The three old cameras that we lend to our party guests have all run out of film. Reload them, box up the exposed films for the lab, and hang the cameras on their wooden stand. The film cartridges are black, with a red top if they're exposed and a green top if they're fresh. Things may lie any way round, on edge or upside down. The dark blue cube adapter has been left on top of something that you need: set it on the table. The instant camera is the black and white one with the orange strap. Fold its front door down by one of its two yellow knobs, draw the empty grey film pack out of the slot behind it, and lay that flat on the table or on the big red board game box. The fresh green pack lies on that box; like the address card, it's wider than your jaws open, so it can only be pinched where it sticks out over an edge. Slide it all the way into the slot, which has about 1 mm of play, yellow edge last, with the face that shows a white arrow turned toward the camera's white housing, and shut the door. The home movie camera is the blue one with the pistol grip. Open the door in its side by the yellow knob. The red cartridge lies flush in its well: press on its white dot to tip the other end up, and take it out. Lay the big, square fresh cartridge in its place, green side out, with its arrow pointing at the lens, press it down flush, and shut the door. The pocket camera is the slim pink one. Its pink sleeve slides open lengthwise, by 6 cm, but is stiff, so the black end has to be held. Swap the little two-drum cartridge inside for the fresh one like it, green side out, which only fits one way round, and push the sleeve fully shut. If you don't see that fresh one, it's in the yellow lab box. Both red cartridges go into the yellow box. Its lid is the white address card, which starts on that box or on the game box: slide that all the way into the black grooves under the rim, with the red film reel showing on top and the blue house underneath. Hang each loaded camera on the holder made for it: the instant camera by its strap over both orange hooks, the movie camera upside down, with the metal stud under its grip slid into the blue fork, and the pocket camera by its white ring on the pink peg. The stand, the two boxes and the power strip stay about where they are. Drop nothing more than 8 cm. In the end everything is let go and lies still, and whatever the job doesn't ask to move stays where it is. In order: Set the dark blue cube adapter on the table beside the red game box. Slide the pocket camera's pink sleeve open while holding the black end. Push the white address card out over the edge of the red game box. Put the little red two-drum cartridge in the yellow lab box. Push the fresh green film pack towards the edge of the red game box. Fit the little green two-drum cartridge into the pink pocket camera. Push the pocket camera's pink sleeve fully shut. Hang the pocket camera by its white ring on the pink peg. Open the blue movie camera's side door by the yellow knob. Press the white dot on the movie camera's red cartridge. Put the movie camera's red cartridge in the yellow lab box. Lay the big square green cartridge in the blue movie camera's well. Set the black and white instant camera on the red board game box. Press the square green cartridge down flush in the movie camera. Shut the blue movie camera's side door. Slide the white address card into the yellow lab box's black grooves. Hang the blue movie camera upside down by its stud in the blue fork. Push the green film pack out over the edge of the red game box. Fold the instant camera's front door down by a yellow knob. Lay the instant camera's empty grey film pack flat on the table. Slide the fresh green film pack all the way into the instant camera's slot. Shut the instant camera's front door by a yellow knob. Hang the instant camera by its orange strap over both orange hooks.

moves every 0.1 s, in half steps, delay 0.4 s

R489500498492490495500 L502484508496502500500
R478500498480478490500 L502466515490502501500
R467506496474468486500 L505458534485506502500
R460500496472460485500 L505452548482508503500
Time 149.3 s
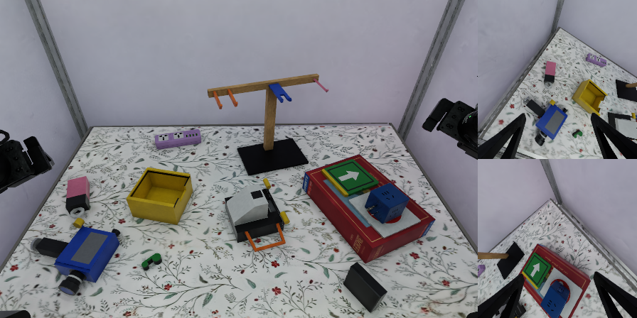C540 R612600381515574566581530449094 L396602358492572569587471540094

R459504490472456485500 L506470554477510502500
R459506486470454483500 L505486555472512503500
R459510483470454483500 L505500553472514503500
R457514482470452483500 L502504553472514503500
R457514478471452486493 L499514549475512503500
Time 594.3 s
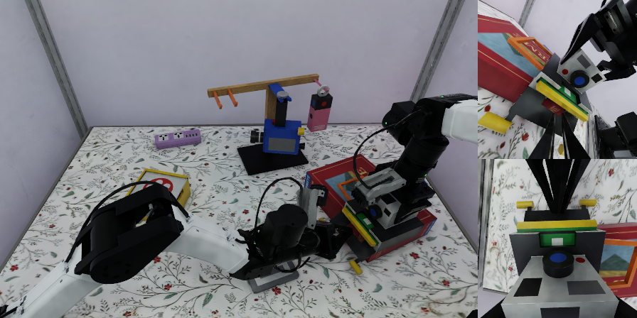C540 R579634359486599499462496593070 L559646352591521535539434436010

R499520502 L514324504517500454500
R499520502 L514326504516500456500
R499520502 L514326504517500454500
R499520502 L516326505516500456500
R499520502 L517334504516500456500
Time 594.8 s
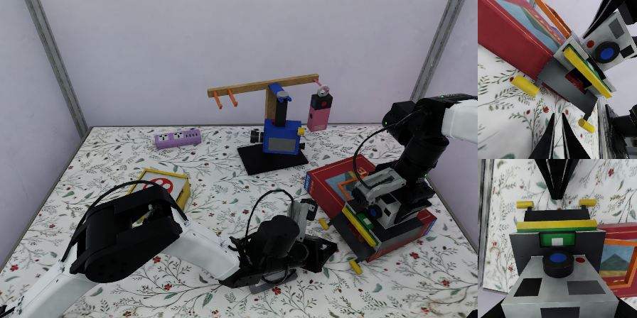C540 R579634359486599499462496593070 L553653350589529534544436438010

R499520502 L503366499514500464500
R499520502 L487408494510500473500
R499520502 L476464489506500487500
R499520502 L473504487502500497500
R499520502 L479520489500500500500
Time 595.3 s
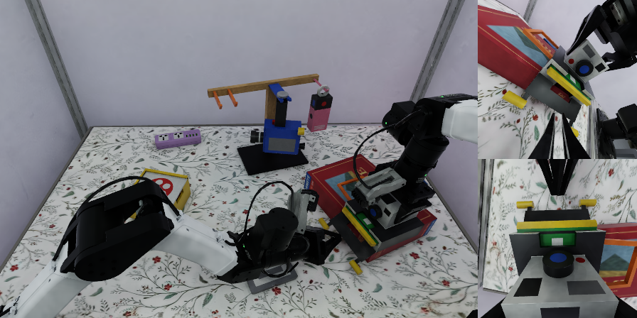C540 R579634359486599499462496593070 L555639351592517535537434435010

R499520502 L482518491500500500500
R499520502 L499502497
R499520502 L511494502503500495500
R499520502 L522488507504500493500
R499520502 L528490508504500490500
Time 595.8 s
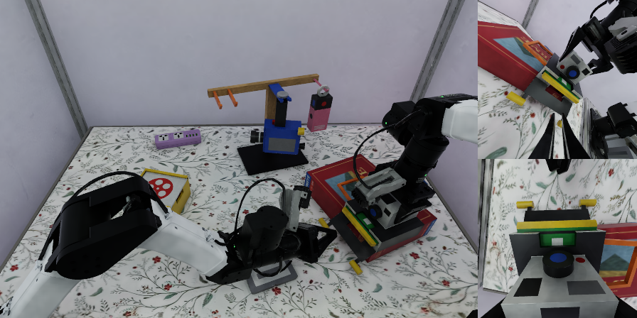C540 R579634359486599499462496593070 L550640349592518535538434435010

R499520502 L533494511503500492500
R499520502 L535508513
R499520502 L531524510
R499520502 L528536508
R499520502 L525538509
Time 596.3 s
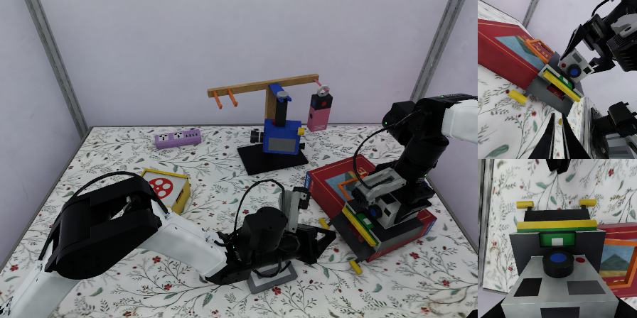C540 R579634359486599499462496593070 L550639349592517535537434435010

R499520502 L525534509
R499520502 L525530509
R499520502 L525530509
R499520502 L525532509
R499520502 L525532509
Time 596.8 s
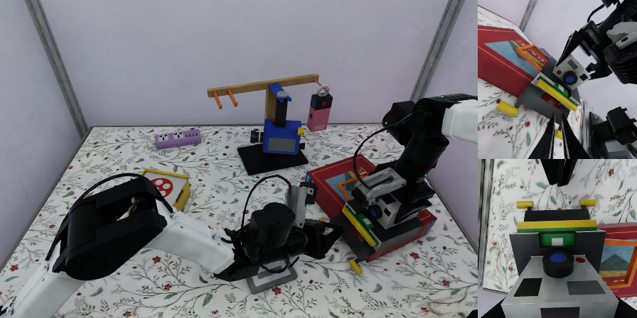C540 R579634359486599499462496593070 L555637351592515535536434434010

R499520502 L525532509
R499520502 L523534508
R499520502 L519532507
R499520502 L516534505
R499520502 L512532503
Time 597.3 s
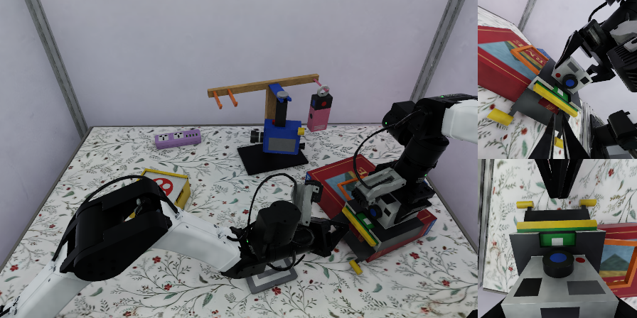C540 R579634359486599499462496593070 L557637352592514535535434434010

R499520502 L511532505
R499520502 L511530505
R499520502 L512530503
R499520502 L508528503
R499520502 L504518500
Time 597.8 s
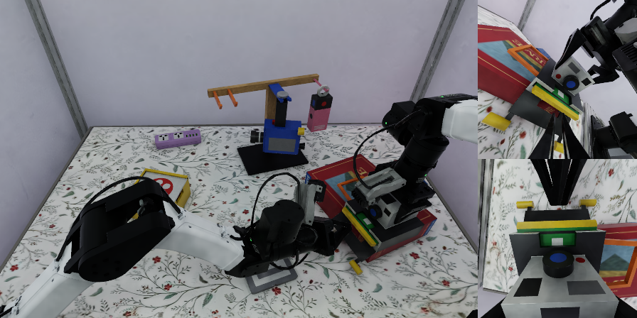C540 R579634359486599499462496593070 L559637352592515535536434434010

R499520502
R499520502 L503488499
R499520502 L502486501
R499520502 L500488500
R499520502 L500490500
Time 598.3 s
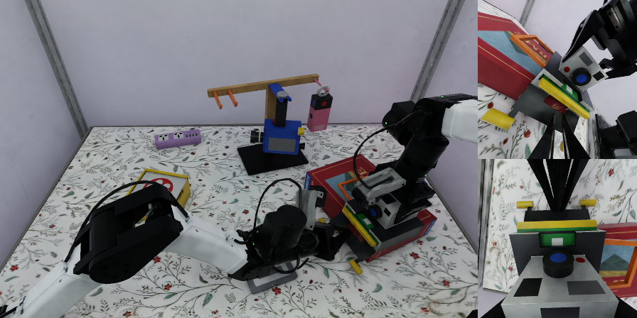C540 R579634359486599499462496593070 L560643352592518535537434435010

R499520502 L500490500
R499520502 L501490498
R499520502 L500490500
R499520502 L500492500
R499520502 L500494500
R499520502 L500494500
R499520502 L500496500
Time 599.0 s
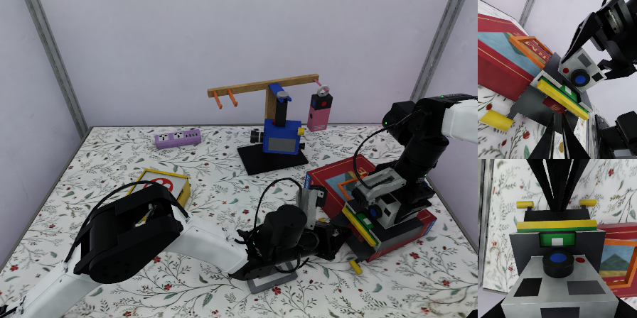C540 R579634359486599499462496593070 L560642353592517535537434435010

R499520502
R499520502 L500496500
R499520502 L500496500
R499520502
R499520502 L500496500
R499520502
R499520502
R499520502
R499520502 L503496499
R499520502 L504494500503500499500
R499520502 L506492502
R499520502 L506492502
R499520502 L508494503
R499520502 L507498500503500499500
R499520502 L509500501
R499520502 L506506502
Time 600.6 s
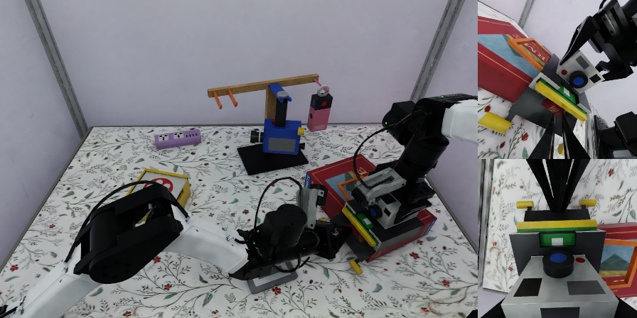C540 R579634359486599499462496593070 L560641353592515535536434434010

R499520502 L506510502
R499520502 L504514500
R499520502 L503520499
R499520502 L501520498
R499520502 L501522498
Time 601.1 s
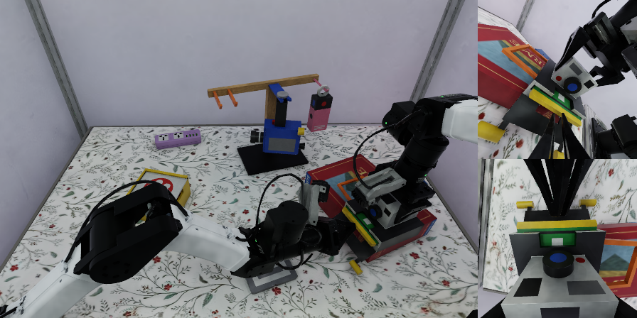C540 R579634359486599499462496593070 L561638353593513535534433434010

R499520502 L501522498
R499520502 L501522498
R499520502 L501522498
R499520502 L500524500
R499520502 L498520499
R499520502 L498514499
R499520502
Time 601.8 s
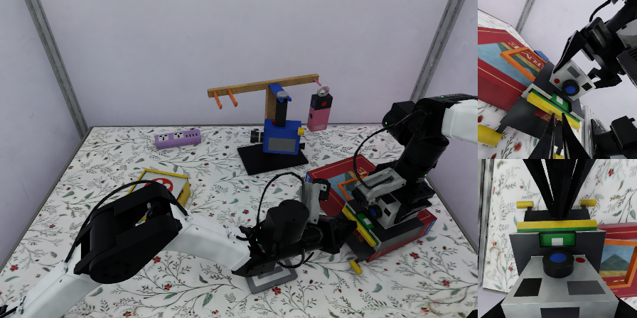C540 R579634359486599499462496593070 L562637353593512536534434434010

R499520502
R499520502
R499520502 L502498501
R499520502 L504498500
R499520502 L508498503
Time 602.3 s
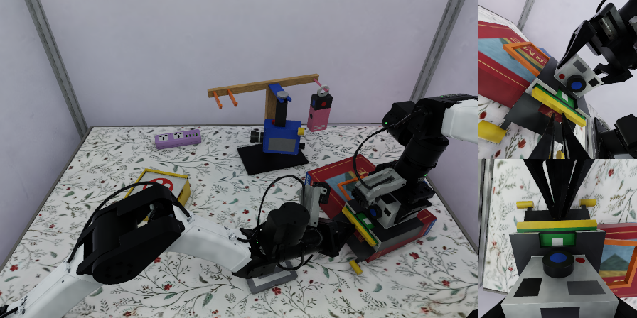C540 R579634359486599499462496593070 L562640353592514536536434434010

R499520502 L511498502
R499520502 L510500504
R499520502 L510502504
R499520502 L510502504
R499520502 L511502502
R499520502 L509502501
R499520502 L509504501
R499520502 L509504501
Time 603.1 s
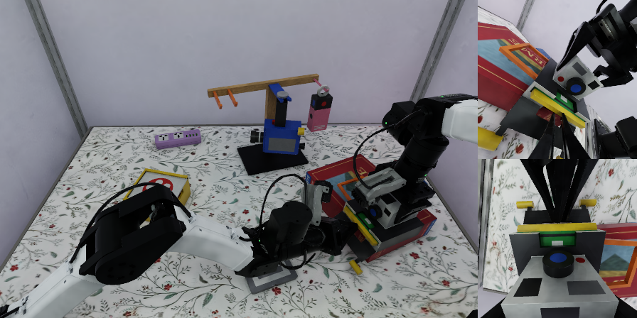C540 R579634359486599499462496593070 L563639354592514536536434434010

R499520502 L511504502
R499520502 L511504502
R499520502 L511504502
R499520502 L509504501
R499520502 L509504501
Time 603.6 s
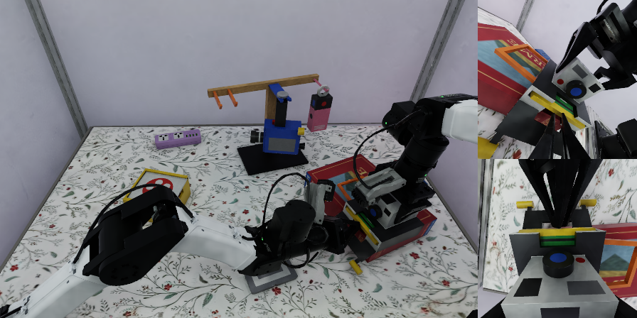C540 R579634359486599499462496593070 L565639355592514536536434434010

R499520502 L509504501
R499520502 L510504499
R499520502 L509504501
R497520501 L507504500
R497520501 L507504500
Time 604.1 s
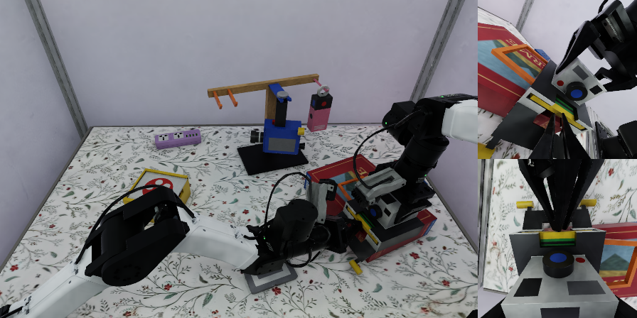C540 R579634359486599499463496593070 L566639355592514536536434434010

R497520501 L508504498
R496520502 L508504498
R496520502 L507504500
R496520502 L507504500
R496520502 L508502498
R496520502 L507504500
R497520501 L507504500
R497520501 L507504500
R496520502 L496498495
R496520502 L483494489
R496520502 L471490486
R496520502 L460488482
R497520501 L456462479
R496520502 L456444479503502492500
R496520502 L453426480503502488500
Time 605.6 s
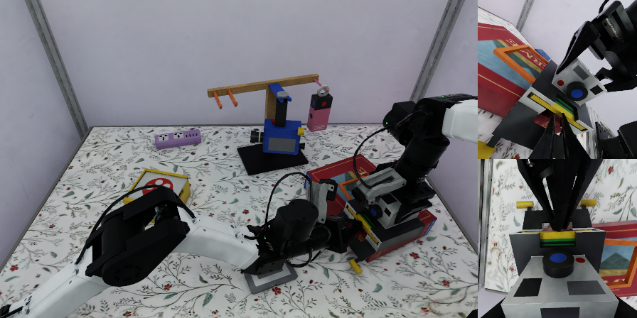C540 R580634359487599499464496593070 L565642355592516536538435434010

R496520502 L451414481504502483500
R496520502 L449420494487498483500
R496520502 L451430507474496481500
R497520501 L456448517460494482500
R496520502 L453464529450490485500
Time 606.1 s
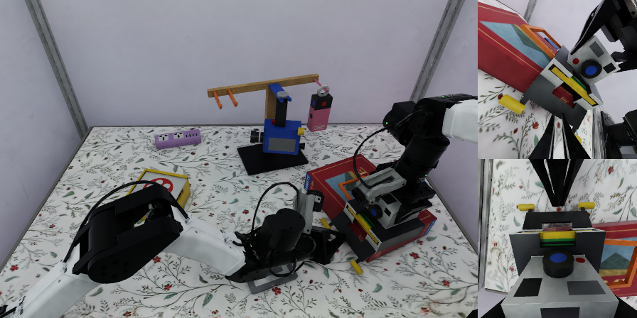C540 R580634359487599499464496593070 L556646352591523536541436436010

R496520502 L453478534444488488500
R496520502 L452488527439488492500
R496520502 L454492520437490491528
R496520502 L456494517437490491528
R496520502 L456496517437488491518
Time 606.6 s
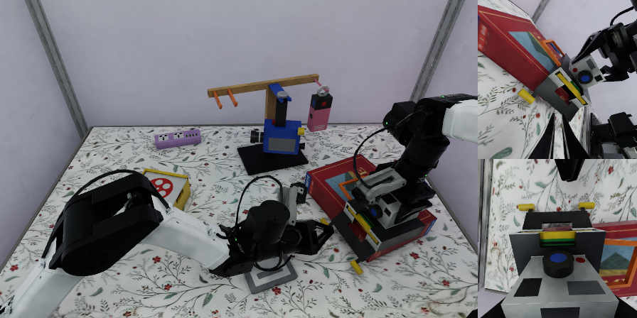C540 R580634359487599499464496593070 L548642355589524538542423451010

R496520502 L456498517436486493500
R496520502 L459498516436484493500
R496520502 L462498516438484494500
R497520501 L483498515450486492500
R496520502 L501494513462490493500
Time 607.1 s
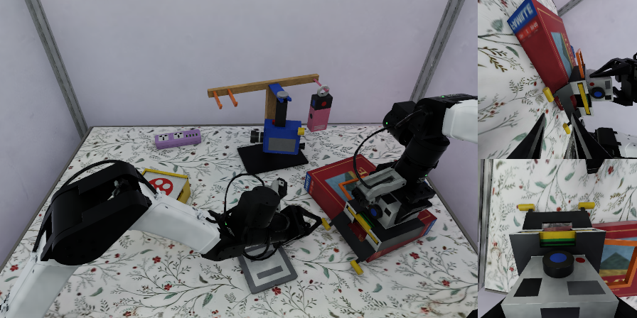C540 R580634359487599499464496593070 L542646361586535536543411483037

R497520501 L514480509476496489500
R496520502 L522482507485500490500
R497520501 L518502505489500495500
R496520502 L511516502488500500500
R496520502 L511520502490500501500
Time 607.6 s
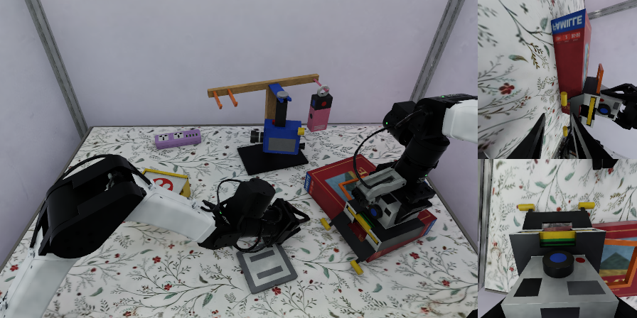C540 R580634359487599499464496593070 L538649365583543535543410509037

R497520501 L511514502491502499500
R496520502 L515506502492502497500
R496520502 L515504502494502498500
R496520502 L515506502494502498500
R496520502 L514506500494502498500
